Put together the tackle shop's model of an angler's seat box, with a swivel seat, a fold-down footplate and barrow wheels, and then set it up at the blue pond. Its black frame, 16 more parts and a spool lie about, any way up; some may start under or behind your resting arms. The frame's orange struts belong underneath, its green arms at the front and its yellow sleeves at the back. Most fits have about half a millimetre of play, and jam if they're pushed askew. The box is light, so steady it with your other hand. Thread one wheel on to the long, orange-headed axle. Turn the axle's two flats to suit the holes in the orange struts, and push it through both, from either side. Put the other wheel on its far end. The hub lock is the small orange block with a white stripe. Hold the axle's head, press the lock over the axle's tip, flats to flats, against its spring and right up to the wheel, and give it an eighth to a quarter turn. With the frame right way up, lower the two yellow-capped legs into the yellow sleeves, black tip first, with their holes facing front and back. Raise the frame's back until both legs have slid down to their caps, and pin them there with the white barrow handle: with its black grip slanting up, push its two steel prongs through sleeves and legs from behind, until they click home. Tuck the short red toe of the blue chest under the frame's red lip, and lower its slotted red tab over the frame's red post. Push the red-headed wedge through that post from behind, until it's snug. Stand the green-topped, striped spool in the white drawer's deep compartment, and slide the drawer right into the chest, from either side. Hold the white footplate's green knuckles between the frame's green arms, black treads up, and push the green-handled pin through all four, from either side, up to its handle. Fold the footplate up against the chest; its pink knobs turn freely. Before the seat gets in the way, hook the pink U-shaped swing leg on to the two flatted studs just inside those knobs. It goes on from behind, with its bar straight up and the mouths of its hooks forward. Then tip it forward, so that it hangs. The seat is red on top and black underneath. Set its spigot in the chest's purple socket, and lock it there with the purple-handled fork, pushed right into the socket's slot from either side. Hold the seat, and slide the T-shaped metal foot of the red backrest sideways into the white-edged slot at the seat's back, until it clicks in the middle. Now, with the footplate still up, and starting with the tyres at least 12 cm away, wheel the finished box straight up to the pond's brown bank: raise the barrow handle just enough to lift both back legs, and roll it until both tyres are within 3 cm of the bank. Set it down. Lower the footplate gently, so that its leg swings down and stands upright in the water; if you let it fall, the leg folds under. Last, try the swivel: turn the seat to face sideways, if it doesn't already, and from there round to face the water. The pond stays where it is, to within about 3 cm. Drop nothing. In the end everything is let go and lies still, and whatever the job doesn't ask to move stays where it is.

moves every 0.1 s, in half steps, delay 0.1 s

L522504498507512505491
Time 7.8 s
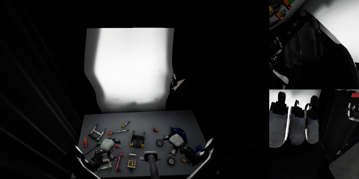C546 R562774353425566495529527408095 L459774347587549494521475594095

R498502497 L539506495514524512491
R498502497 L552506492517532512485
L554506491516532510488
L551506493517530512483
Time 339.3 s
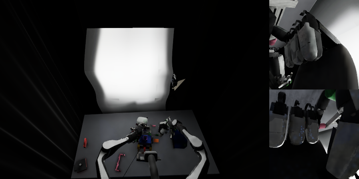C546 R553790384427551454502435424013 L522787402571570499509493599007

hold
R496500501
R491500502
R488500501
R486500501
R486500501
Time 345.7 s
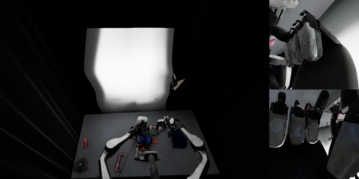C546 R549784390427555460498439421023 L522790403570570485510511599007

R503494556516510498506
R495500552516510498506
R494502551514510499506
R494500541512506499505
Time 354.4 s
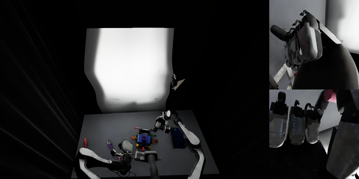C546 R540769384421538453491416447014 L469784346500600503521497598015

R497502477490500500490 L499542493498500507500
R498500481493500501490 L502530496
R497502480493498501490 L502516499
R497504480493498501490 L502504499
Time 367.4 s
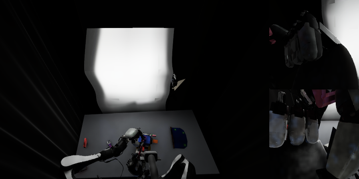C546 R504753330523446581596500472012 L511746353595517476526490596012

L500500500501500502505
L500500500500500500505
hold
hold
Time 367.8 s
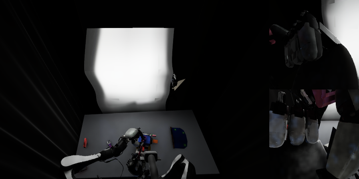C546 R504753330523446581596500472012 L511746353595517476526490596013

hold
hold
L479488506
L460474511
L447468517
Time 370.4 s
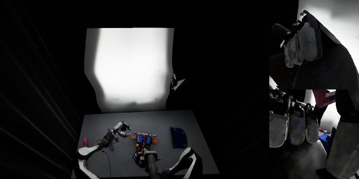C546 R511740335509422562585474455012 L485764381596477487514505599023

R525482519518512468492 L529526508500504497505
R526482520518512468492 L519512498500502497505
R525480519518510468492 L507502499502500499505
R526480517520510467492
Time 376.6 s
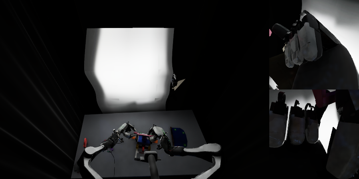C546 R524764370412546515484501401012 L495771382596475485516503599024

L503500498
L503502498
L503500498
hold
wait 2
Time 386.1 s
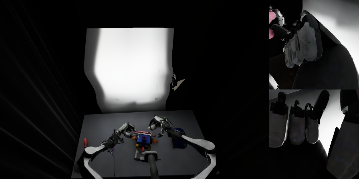C546 R529768394410543504483473405022 L496771382596475485517504598016

hold
L498500501500500500517
L500500500500500500517
L500500500500500500513
L500500500500500500508
L500500500500500500507
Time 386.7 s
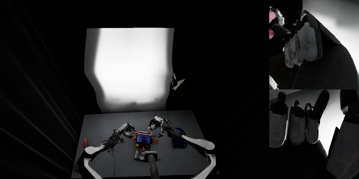C546 R529768394410543504483473405022 L496771382596475485517505598020

L500500500500500500506
L500500500500500500505
L500500500500500500505
L500500500500500500505
L500500500500500500505
L500500500500500500505
hold
R499490488501504507521 L471494502500498503500
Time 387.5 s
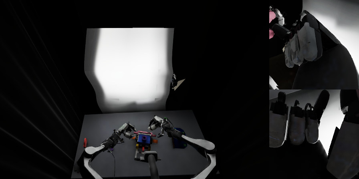C546 R529768394410543504483473405022 L496771382596475485517505598022

R500482477501508514521 L441490503498496507500
R507482467501510514517 L419486508499494511500
R510492474499506506511 L438488508500494510500
R511488479499506508524 L443496492497490515500
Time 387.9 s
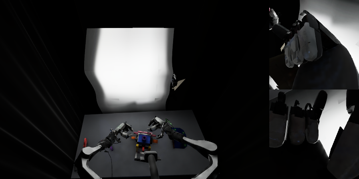C546 R528765391406534508482472406036 L487769382597478487514506599022

R510478477501508517523 L437500476495486519500
R512480473502506516517 L437504466491486520500
R513482472502504516528 L434502465491486520500
R512480473502504519524 L430498466493484521500
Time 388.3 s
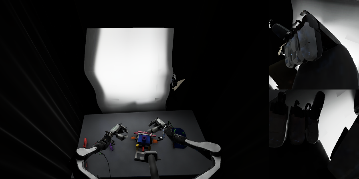C546 R529761387403522512481470407055 L477771378599490495506511599022

R512482473501504514518 L434500465492484519500
R512482473500504516528 L436500464492484519505
R510478471501502520525 L435500462491484520505
R512482473501500517518 L437500466492484519505
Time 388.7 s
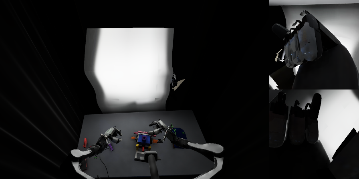C546 R529756382401507515484467407078 L465772371600505505494516599022

R512482473499500518511 L437500466493484521505
R510478474499500521507 L435502462493484521500
R510482474499498518506 L439502464492484519500
R509484475496496518505 L437502466493484521505
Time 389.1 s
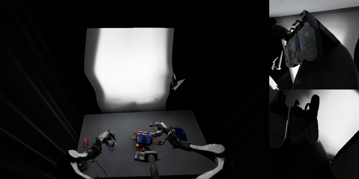C546 R530752377401493515489464407088 L454773364598518514483519597023

R509482475495494519500 L437502466493484521505
R510482477496494518500 L440502466493486521500
R511484479496494518500 L440502466493486521500
R511482481495494519500 L437502463493484521500
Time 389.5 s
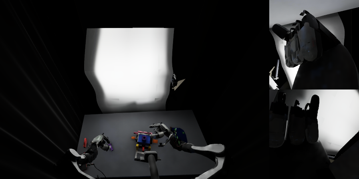C546 R531747372404476511500460408089 L441775357591534522470520593023

R510486484497494515500 L440502463493484521500
R509486483494492515500 L439502464493486521500
R506484482491492517500 L439502464493484521500
R508486484492492516500 L440504466493486521500
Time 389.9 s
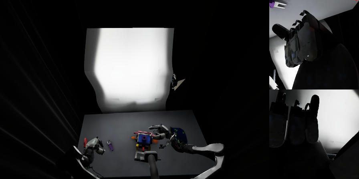C546 R531743367408462507512455411090 L429776349583548529458520588023

R507494492498496507500 L441504465495486519500
R504500499 L439506464495486522500
R504500502 L441506465493486521500
L443506463492484519500
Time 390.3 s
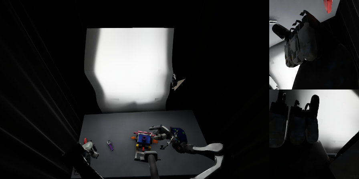C546 R531742365410458505517454413090 L417777342572561534447517583023

L441508460492484522500
L445510462493486521500
L443508463493486521500
L437508463493484521500
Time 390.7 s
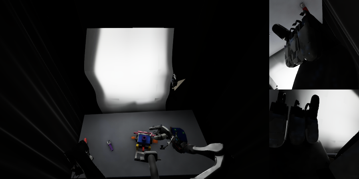C546 R532742365410458505516454413090 L405778336558572537437511577023

L442510462492484519500
L443510463492486519500
L448508467494488518500
L455508472495488517500
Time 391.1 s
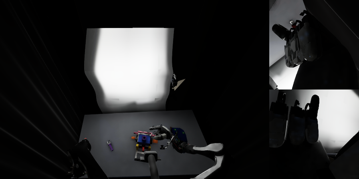C546 R532742365409458505516454413090 L394780328544581538429506570023

L463506479497490512500
L479504486498494507500
L484512490498496507500
L488516494
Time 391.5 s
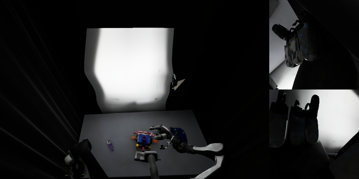C546 R532742365409458505516454413090 L387781325535585538424502565023

L489518496500496503500
L491518495
L490516497500498503500
L492514496
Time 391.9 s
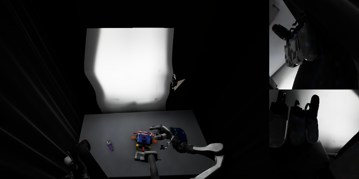C546 R532742365409458505516454413090 L385784324533587538423501564023

L492514496500498503500
L493512498
L497508500
hold
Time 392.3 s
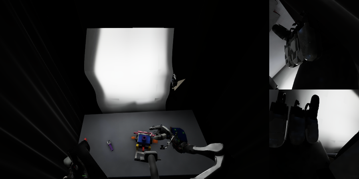C546 R532742365409458505516454413090 L384786323531587538423500564023

hold
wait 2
L504512505
L507520505500498500500
L509524505
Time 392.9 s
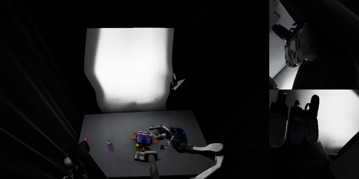C546 R532742365409458505516454413090 L384787324530587538423499564023

L508520504
L505516503
L504514505
L504514505
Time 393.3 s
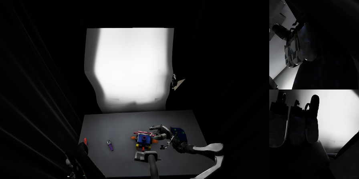C546 R532742365409458505516454413090 L385790324531587538422500563023

L505516503
L504512502
L503508500
hold
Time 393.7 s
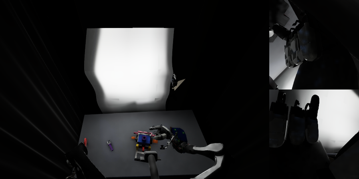C546 R532742365409458505516454413090 L386793325531587538422500563023

hold
hold
L498500501500498500474
L498500501500498500474
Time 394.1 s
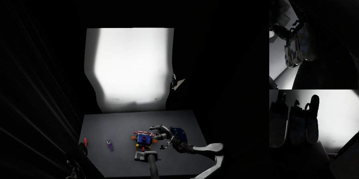C546 R532742365409458505516454413090 L386793325531587538422500563020

L500500500500500500484
L500500500500500500488
L500500500500500500488
L500500500500500500488
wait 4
R488464514 L512460503505506496490
R478430530500500503500 L525422506508510491490
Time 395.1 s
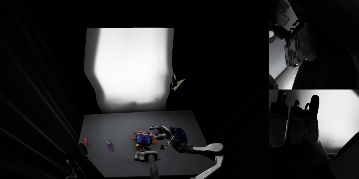C546 R532742366409459505516453413090 L386793325531586539422500563016

R469434525 L541424513511516491490
R465464507 L551442526515520490490
R461490493 L557464524516518488490
R471496490496496501500 L561474516513518487490
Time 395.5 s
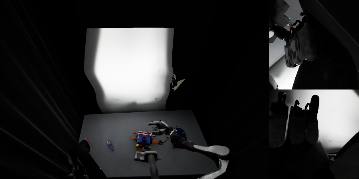C546 R528733370409459506514456412090 L395781329542580543429500570016

R484494492 L563474519514516486490
R495498497 L562476520513516487490
R496498498 L560472521516516488490
R496498498 L566472522516518485490
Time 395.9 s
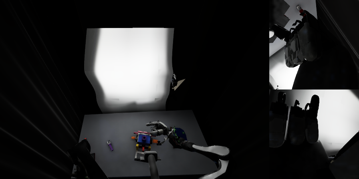C546 R525733369409458506516454412090 L407778331554571544436501577016

L562474520514518486490
L562474520514516486490
L566474522516516485490
L563474522514516486490
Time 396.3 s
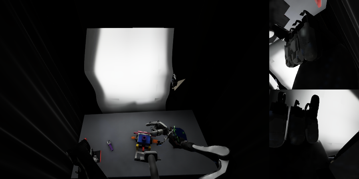C546 R525732369409458505516454413090 L419773335566561544445499584016

L563476519514516486490
L568476518516516485490
L565478518515516483490
L566476519515516483490
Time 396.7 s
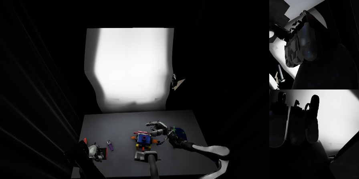C546 R525732369409458505516454413090 L431769339576550541455496589016

L568476518515516483490
L563476519516516485490
L563478519516516485490
L567476521516518485490
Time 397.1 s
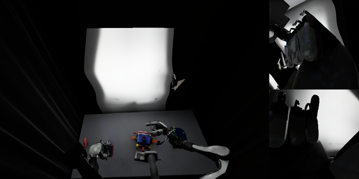C546 R525732369409458505516454413090 L443764342585538537463491593016

L563476519513516484490
L563476519515516483490
L565478520515516483490
L562480517514516486490
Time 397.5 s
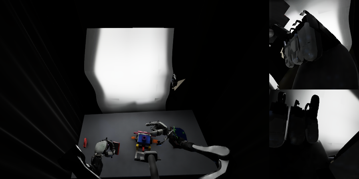C546 R525732369409458505516454413090 L454761345591527531471487595016

L565478518513516484490
L566476519515516483490
L563478519515516483490
L565480518515516483490
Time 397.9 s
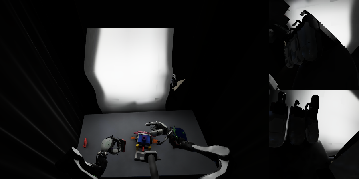C546 R525732369409458505516454413090 L466756349596515523480480596016

L568478518515518483490
L564478516514516486490
L565478518513516484490
L569476519515518483490
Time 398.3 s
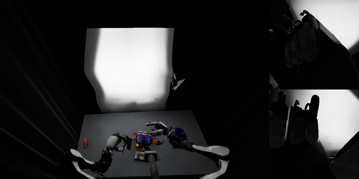C546 R525732369409458505516454413090 L480752353599502512489471595016

L565478518515516483490
L566478516515516483490
L570478518515518483490
L566478516513518484490
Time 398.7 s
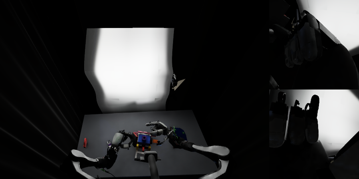C546 R525732369409458505516454413090 L490748356600493503495464593016

L560480514512516486490
L554482513512514486490
L548484513510512487490
L539488510508508491490
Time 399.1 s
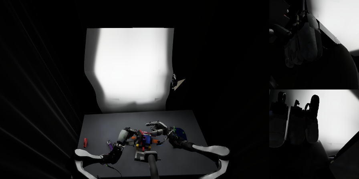C546 R525732369409458505516454413090 L503744360598483490501455589016

L528490506505506493490
L522490505505506493490
L519492505505506493490
L518492504505504496490
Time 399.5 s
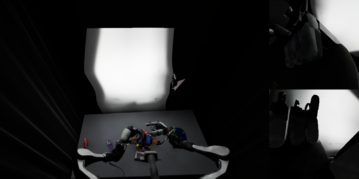C546 R525732369409458505516454413090 L508743362597479485503452588016

L517492502505504496490
L515490503505504496490
L517492505503504495490
L514492504503504495490
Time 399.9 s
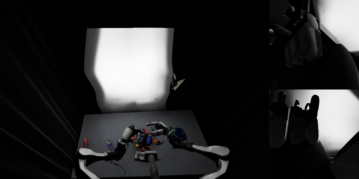C546 R525732369409458505516454413090 L510742362596478483504450587016

L510494503
L506496501
L502496499
L502496499
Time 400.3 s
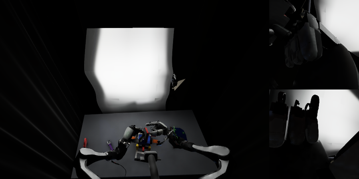C546 R525732369409458505516454413090 L512741363595476481505449586016

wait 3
R492508493
R486514488
R482516486
R482516486
R486514488
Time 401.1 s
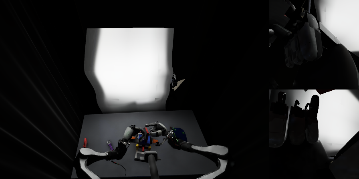C546 R523734368409458506516454412090 L512741363595476481504449586016

R491508492
R489506496
R486502498
R483500498
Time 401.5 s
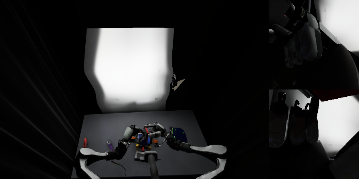C546 R521735367409458506516454413090 L512741363595476481504449586016

R485498497
R490500497
R496500498
hold
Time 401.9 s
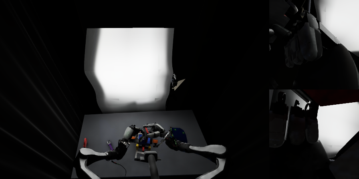C546 R519735367409458506516454413090 L512741363595476481504449586016

hold
hold
R500502500501500502460
R500500500501500502460
R500500500500500500460
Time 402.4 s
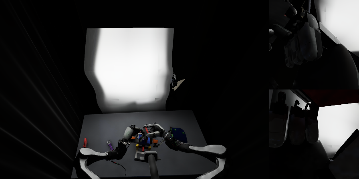C546 R519735367410458506516454413083 L512741363595476481504449586015

R500502500499500498460
R501502502500500500460
R500502500500500500460
hold
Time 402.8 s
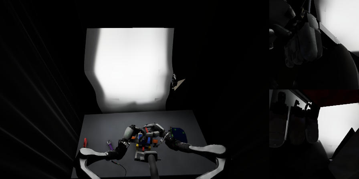C546 R518735367410457506516454412071 L512741363595476481504449586015

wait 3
L498500501500500500516
L498500501500500500516
L500500500500500500513
L500502500500500500508
L500502500500500500506
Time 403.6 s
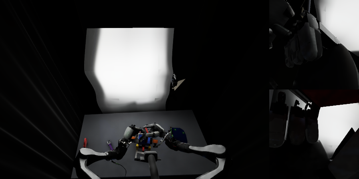C546 R518735366410457506516454413071 L512740363595476481504448586020

L500502500498500501505
L500502500498500501505
L500502500500500500505
L500502500500500500505
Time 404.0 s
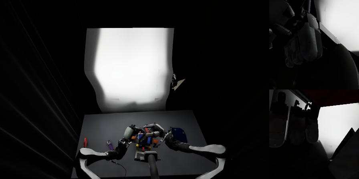C546 R518735366410457506516454413071 L512741363595476481504448586021

L502500499500500500505
L500500500500500500505
hold
L474500500
L452498500
L436502502
L433500505502496503500
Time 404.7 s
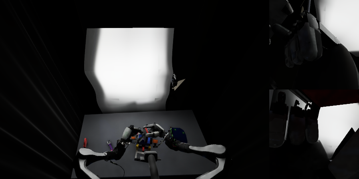C546 R518736366410458505516454413071 L510740362594474479505449586021

R502480499505496496490 L434518506505502516505
R502460499511492491490 L434534506505510529505
R504458502512494493490 L447534511503510526505
R504476505517492492490 L446534512505510526505
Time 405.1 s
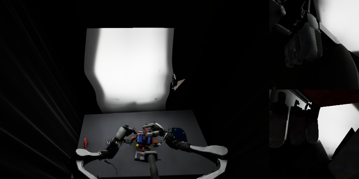C546 R518732366408461501518457412071 L496744362596484476513449585021

R501498502522486485490 L442538510505512529505
R498506501516488488490 L452536507503510526505
R502506506517488489490 L449534510503510526505
R500508503521484488490 L443538509505514529505
